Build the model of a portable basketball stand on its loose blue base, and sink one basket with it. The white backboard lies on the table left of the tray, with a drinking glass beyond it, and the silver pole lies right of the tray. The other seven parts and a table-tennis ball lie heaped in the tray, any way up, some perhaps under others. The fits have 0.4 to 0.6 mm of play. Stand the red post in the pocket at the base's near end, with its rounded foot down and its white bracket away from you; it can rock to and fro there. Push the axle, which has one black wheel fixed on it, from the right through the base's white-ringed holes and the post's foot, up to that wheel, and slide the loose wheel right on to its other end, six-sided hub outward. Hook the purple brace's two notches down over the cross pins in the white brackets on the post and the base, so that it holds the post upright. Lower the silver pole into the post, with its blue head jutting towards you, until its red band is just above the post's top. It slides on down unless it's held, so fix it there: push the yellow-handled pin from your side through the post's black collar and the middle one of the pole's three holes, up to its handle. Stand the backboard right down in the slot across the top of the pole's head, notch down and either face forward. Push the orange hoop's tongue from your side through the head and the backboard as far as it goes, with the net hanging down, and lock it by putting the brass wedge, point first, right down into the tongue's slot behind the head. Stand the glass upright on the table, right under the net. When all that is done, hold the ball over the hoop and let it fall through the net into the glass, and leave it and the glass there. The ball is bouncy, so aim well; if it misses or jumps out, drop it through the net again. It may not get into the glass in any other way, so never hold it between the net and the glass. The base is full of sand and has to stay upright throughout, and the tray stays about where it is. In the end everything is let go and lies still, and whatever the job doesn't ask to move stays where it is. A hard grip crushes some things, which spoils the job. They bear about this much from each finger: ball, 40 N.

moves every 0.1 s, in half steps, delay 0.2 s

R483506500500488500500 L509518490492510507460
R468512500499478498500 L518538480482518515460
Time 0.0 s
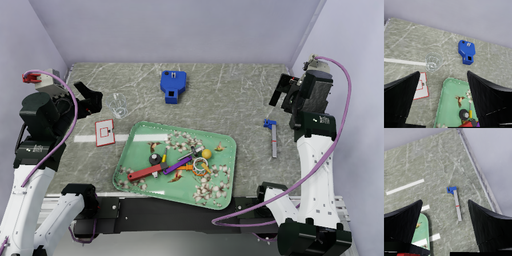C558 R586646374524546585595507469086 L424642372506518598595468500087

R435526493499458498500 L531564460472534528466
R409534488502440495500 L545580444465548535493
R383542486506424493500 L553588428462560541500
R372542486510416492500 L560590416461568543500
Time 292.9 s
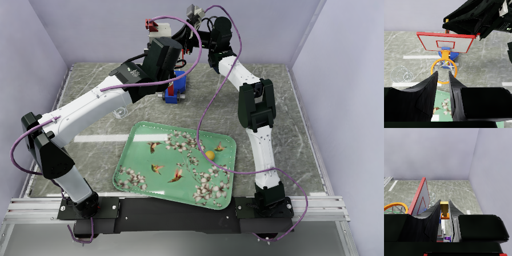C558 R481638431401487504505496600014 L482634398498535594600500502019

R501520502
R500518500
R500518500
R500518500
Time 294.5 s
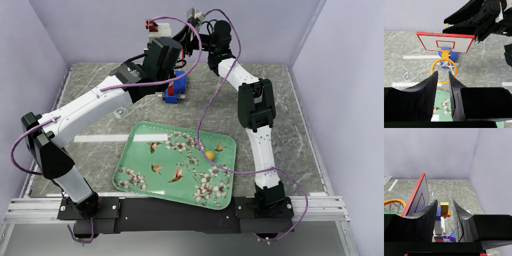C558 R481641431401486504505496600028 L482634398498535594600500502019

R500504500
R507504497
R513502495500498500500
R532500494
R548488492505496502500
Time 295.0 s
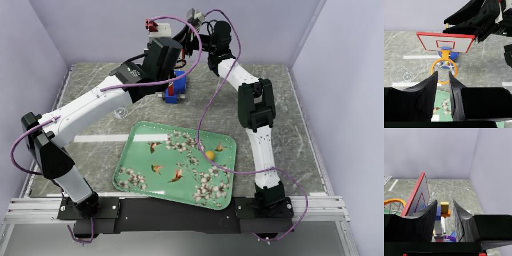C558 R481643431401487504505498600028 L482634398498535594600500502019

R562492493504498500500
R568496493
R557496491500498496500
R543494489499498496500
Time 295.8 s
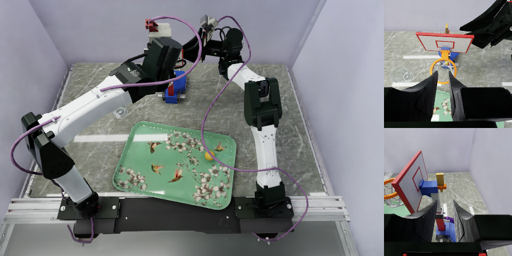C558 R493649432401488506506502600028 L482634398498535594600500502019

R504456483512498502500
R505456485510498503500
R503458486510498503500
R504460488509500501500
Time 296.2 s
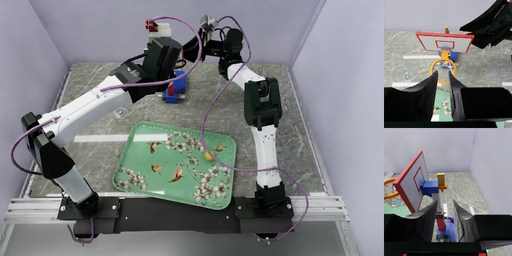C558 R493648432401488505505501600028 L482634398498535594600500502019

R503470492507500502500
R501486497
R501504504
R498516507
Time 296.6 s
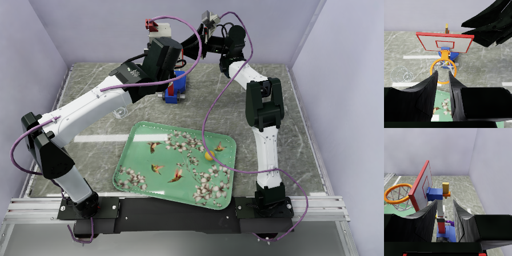C558 R494642430401486504505496600028 L482634398498535594600500502019

R498516507
R498516507
R500516506
R500516506
R500516506
R500514506
R500514506
R500514506 L488492492499496503540
R500512506 L476484484498494505540
R500506504 L453456469498490507540
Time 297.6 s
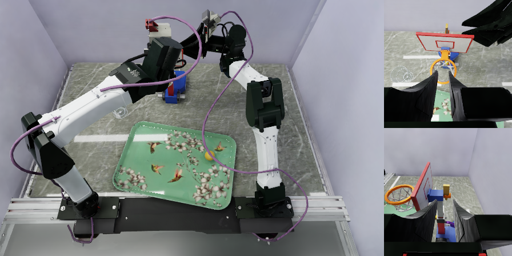C558 R494642430401486504505496600028 L482634398498535594600500502030

L436422457503486507530
R500496500 L415380443513482501524
R499494498 L401354434522478496512
R499494498 L395376434527474492500
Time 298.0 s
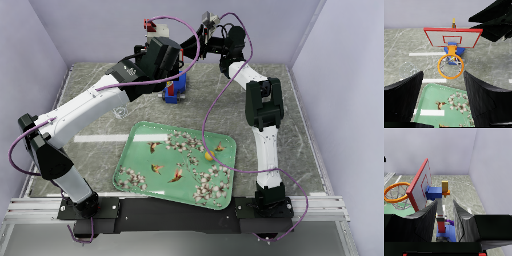C558 R494644430401487504505498600028 L478632395494537593600505504079

R499494498 L403404439528474489500
R499494498 L427472458525476492500
R499494498 L451532479519476495500
R500494500 L478588498514480499500
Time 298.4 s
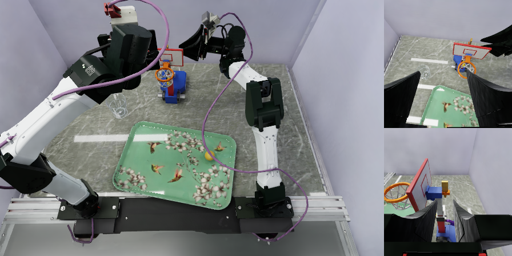C558 R494644430401487504505498600028 L462613386486525596599498515085

R499494498 L496612512514482497500
R499494498 L499624513515484494500
R500494500 L496622512518484491500
R500494500 L486618508521486487500
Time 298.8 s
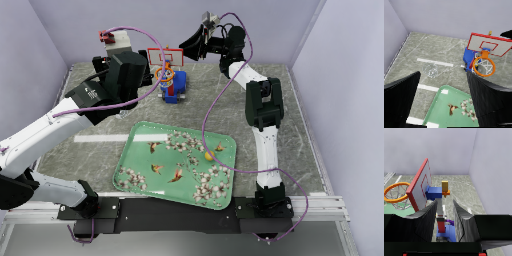C558 R494644430401487504505498600028 L455632383476522595597502524085

R500494500 L480616504522486485500
R500494500 L470614501522484485500
R500494500 L465610499523484487500
R500494500 L455604500523482487500
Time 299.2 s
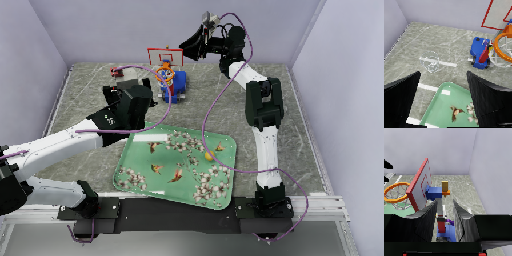C558 R494644430401487504505498600028 L452654382473520594596502527085

R500494500 L447602502522482489500
R499494498 L448590510520480492500
L451582517517480495500
L460564531516480498500
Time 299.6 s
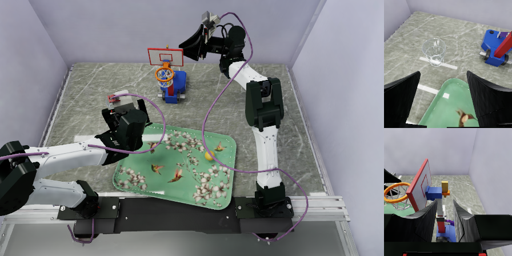C558 R494643430401487504505498600028 L444675380467516593594499534085

L467548541516480498500
L476538553514482499500
L480536559514482499500
L485536560511484500500
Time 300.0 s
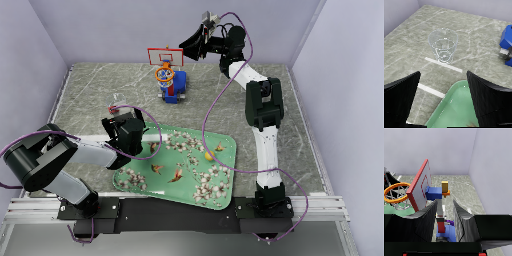C558 R494643430401487504505497600028 L437689384458513590591500542085

L493530563511486500500
L499518552510490498500
L499514541508494499500
L501506525506496500500
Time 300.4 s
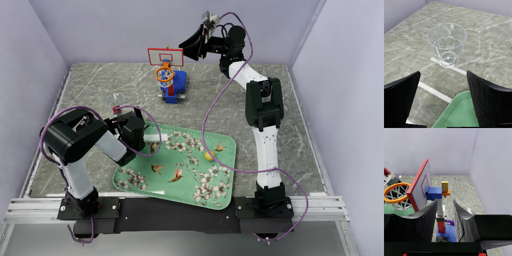C558 R494643430401487504505497600028 L433698391451511586587502549085

L504500520
L508496516
L508496514
L505498513
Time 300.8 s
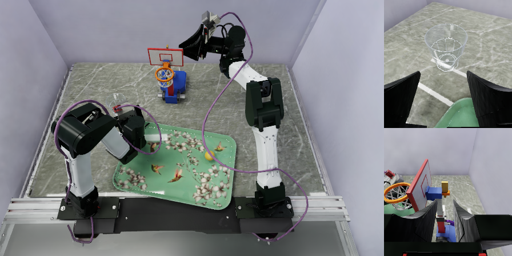C558 R494643430401487504505497600028 L433700394449509585586501551085

L504500511
L504500509
L501502504
hold
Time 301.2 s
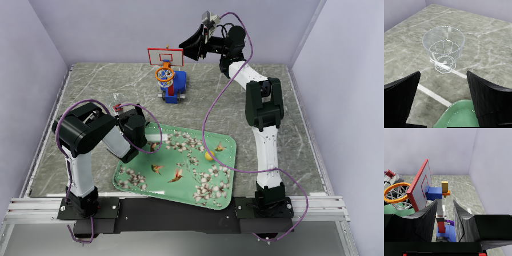C558 R494643430401487504505497600028 L434699395449508586586500551085

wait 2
L498500505500502500500
L498502512
L492504524502504499500
L493508533501506497500
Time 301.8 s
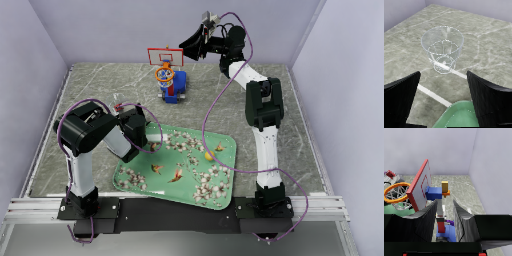C558 R494643430401487504505497600028 L433699395449508585586501552085

L489512539499506498500
L486512542499506498500
L489512543500508500500
L490512540500508500500
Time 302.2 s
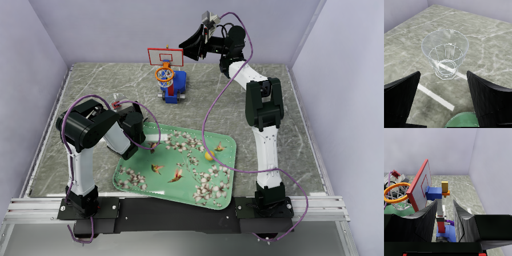C558 R494643430401487504505497600028 L429701400447508584584500554085

L493512537500508500500
L495508536501508497500
L494506535501508497500
L495506530501508497500
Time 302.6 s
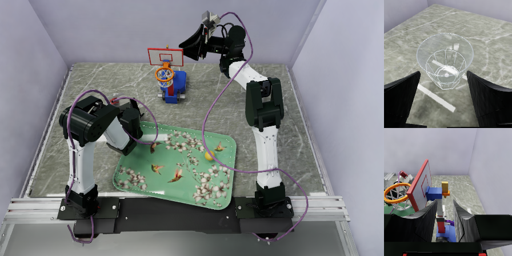C558 R494643430401487504505497600028 L426703405446508584584501554085

L496506523502506499500
L501504519500506500500
L505502513
L507498508502506499500
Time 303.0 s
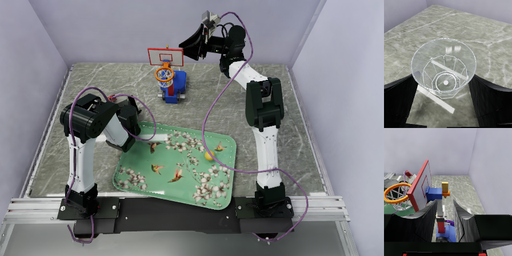C558 R494643430401486504505497600028 L423704409446508584584501554085

L509498505501506497500
L509500505501506497500
L508500503499506498500
L508500503
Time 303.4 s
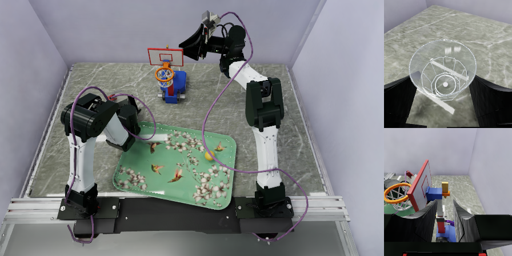C558 R494643430401486504505497600028 L423704410446508584584501554085

L508500503
L505500502
hold
hold
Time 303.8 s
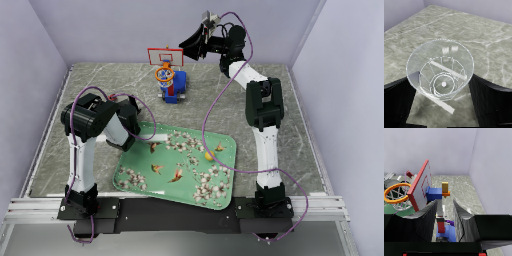C558 R494643430401486504505497600028 L424705410448508585585501552085

hold
L499498498500500500474
L499498498502500499474
L499496498502500499480
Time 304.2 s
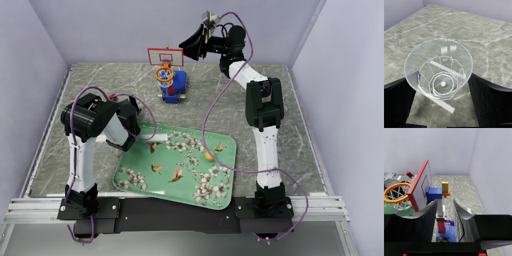C558 R494643430401487504505497600028 L424705410449509585586501551079

L499496498502498499483
L499496498502498499483
L499496498502498499483
L499496498500500500490
L499494498496500501490
L499482498
L499470498498500501490
L500464500502500499490
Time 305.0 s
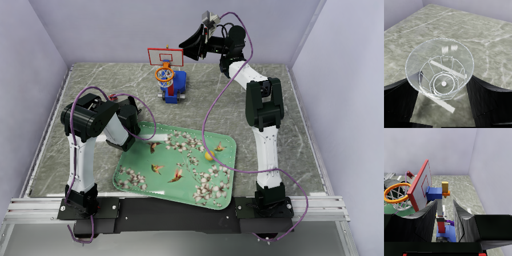C558 R494643430401487504505497600028 L424705410449509585586502551076

L501462502506500498490
L500478500
L499488498
L499494498
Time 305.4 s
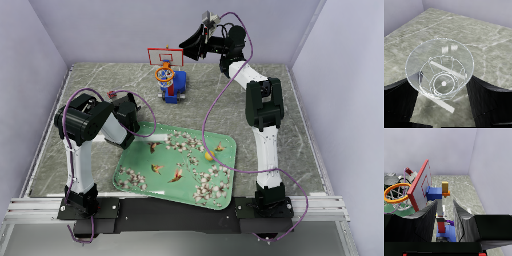C558 R494643430401487504505497600028 L425700410449509585586501551076

L499494498
L499492498
L499492498
L499492498
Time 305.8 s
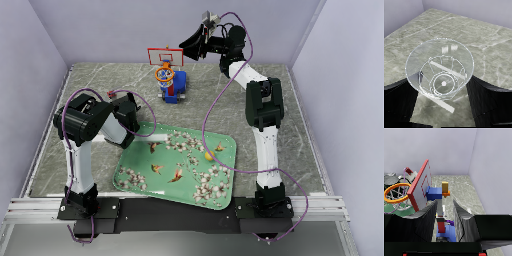C558 R494643430401487504505497600028 L424700410449509585586501551076

L499494498
hold
L499504496
L499504498
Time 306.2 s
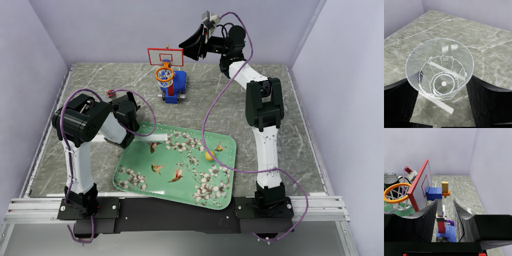C558 R494643430401487504505497600028 L425699410449508586586500551076

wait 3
L512496491498502501490
L521490483494506502490
L552472462494514502490
L578454446496522501490
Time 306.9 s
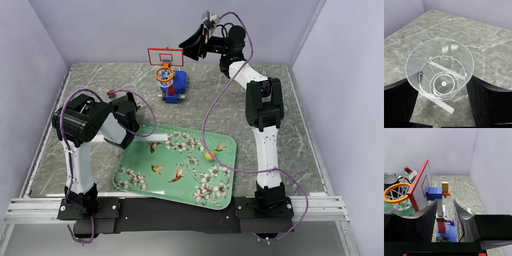C558 R494643430401487504505497600029 L424699410449509586586501551076

L613442438500532500490
L626444438500538500490
L636466457500540500490
L640490473499540503490
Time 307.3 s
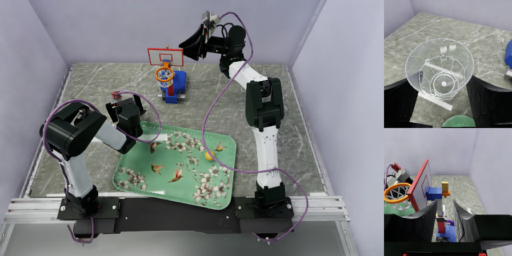C558 R494643430401487504505497600029 L437691403461508592592500539076

L640522501497538503490
L645536525497536503490
L642550543499532503490
L636554545503530501490
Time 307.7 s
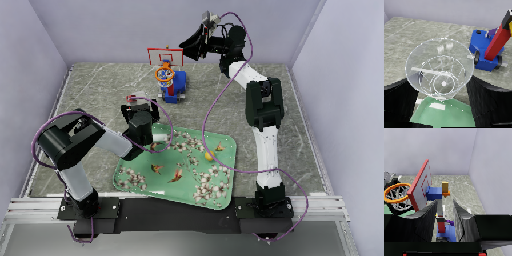C558 R494643430401487504505497600029 L460688398482508598598499518076

L612554538504524499490
L592552531504520499490
L561536519504514499490
L544522513504510500490
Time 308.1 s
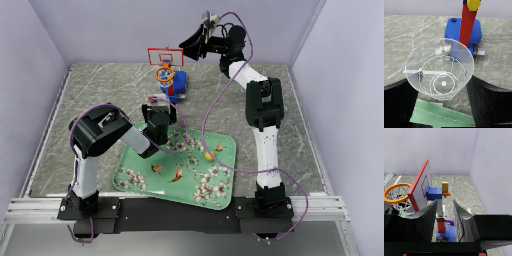C558 R494643430401487504505497600029 L474698403493510599600501507076

L531508507504508500490
L528500506506506498490
L526498507506504498490
L524498506504504499490
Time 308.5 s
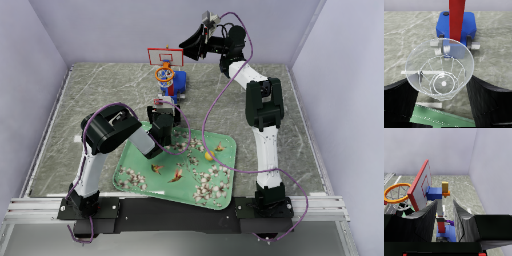C558 R494643430401487504505497600029 L478702404496510599600501504076

L524500506
L521502505
L519502503
L512502502
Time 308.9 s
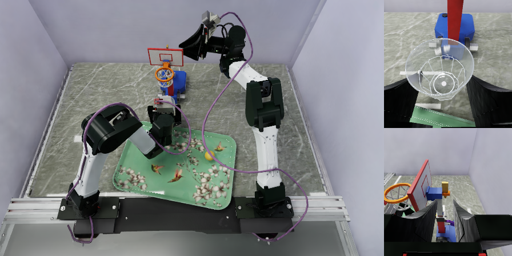C558 R494643430401487504505497600029 L480702405496509600600500504076

L505500502
hold
hold
hold
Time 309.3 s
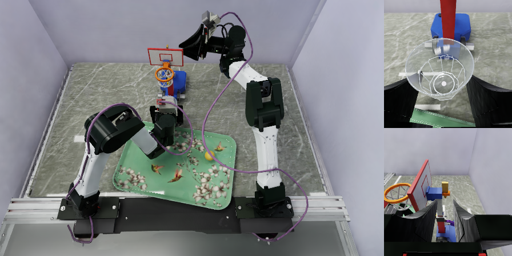C558 R494643430401487504505497600029 L481702405498509600600500502076

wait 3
L498502501
L500506500
L500508500
L498510501
L500510500
L500508500
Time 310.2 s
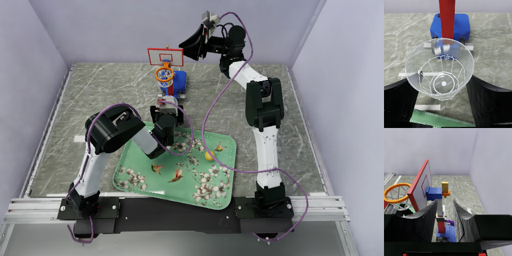C558 R494643430401487504505497600029 L481703405498509600600501502076

L500508500
L500506500
hold
hold
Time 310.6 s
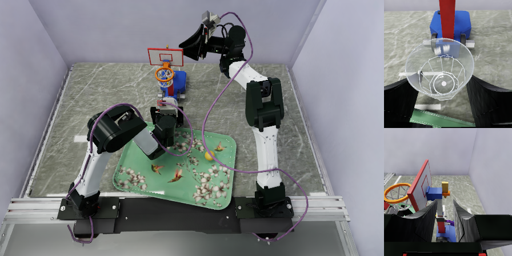C558 R494643430401487504505497600029 L481705405498509600600501502076

hold
hold
hold
hold
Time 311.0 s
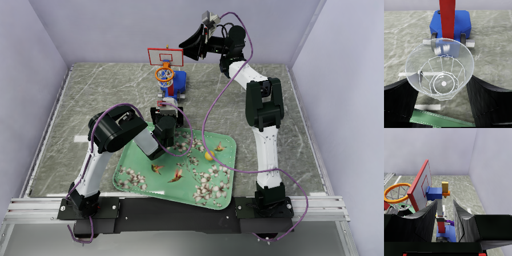C558 R494643430401487504505497600029 L481705405498509600600501502076

L500500500500500500514
L500502500500500500511
L500502500500500500510
L497504499
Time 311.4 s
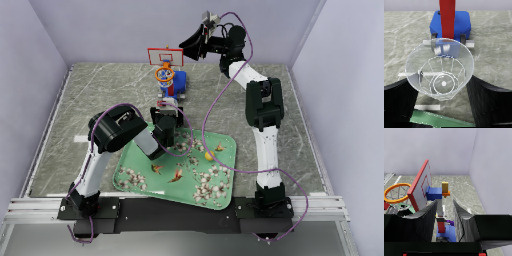C558 R494643430401487504505497600029 L481704405498508600600500502080

L497508499
L497508499
L497508499
L496506495
L494504491
L495502481499498503500
L493498472
L494494457
L490490446499496503500
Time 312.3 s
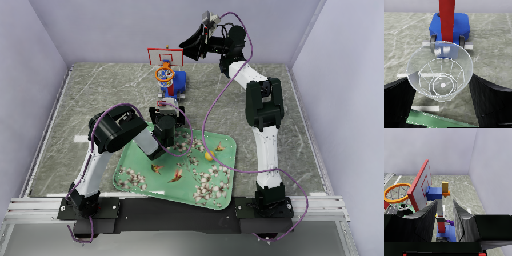C558 R494643430401487504505497600029 L482704405498508600600499502085

L486476437500494500500
L487460434503492497500
L489450433504492494500
L488456436504494494500
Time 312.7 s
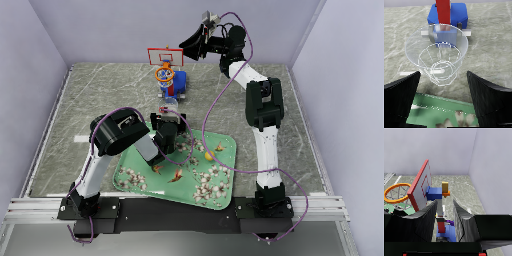C558 R494643430401487504505497600029 L483706397500510599600503500085

L486470448500494496500
L484480459499496498500
L482486477
L482490486
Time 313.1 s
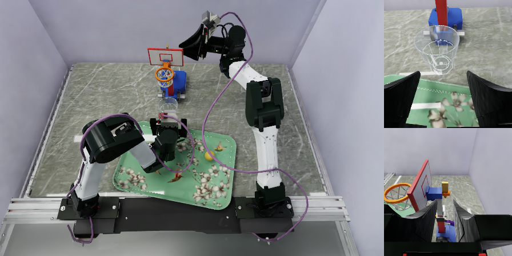C558 R494643430401487504505497600029 L484701389501508600600502499085

L481492490
L484492491
L484492491
L484492491
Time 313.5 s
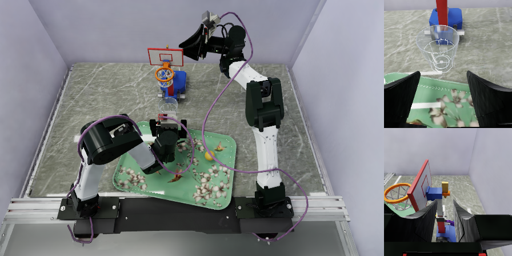C558 R494643430401487504505497600029 L484700388500508600600502499085

L486492492
L491494495
L497498497
hold
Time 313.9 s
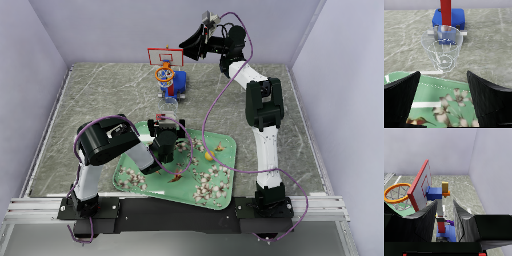C558 R494643430401487504505497600029 L482699387499508600600501501085

hold
hold
hold
R504496500493502498500 L489502494496502506500
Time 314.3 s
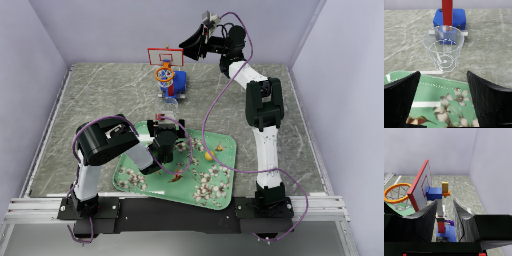C558 R494643430401487504505497600029 L482699387498508600600501502085

R509490501485504495500 L477502485492504514500
R521472494476510494500 L450498470486508525500
R535450484471514492500 L431494461482512531500
R550424468470518490500 L412500457477518539500
R563410458470520488500 L405512460471522546500
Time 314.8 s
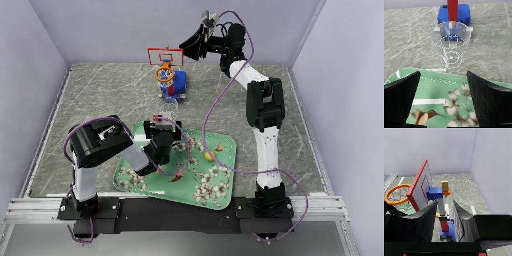C558 R494643430401489507506505600029 L477699383499512599600507501085

R570418438464522486500 L409524486465524553500
R571434425457524485500 L417534507459526555500
R569464408450524483535 L434524535461522548500
R566480399448524482535 L444514550464520540500
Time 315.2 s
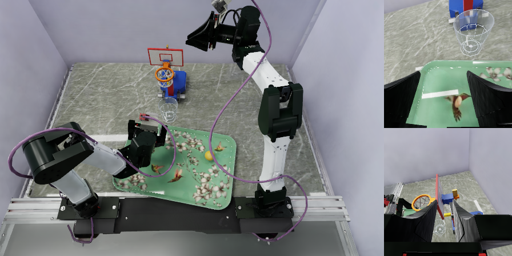C558 R503625422402494518516516597029 L462696378503522598597521493085

R563504387447522480525 L466498554474514527500
R560518380446520478500 L485478555486512514500
R554540374444520477500 L502480538494512507500
R548554371444518477500 L507486523497510503500
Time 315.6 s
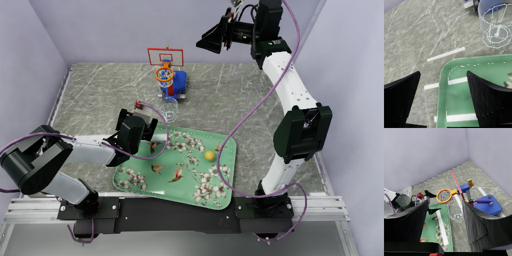C558 R514615403405507531532534588063 L451696385500537593592535485085

R543574374443518475500 L511488517499508503500
R540586379442518473500 L511486517
R537600391443516471500 L510482520
R531608400443514469500 L511480522504504499500
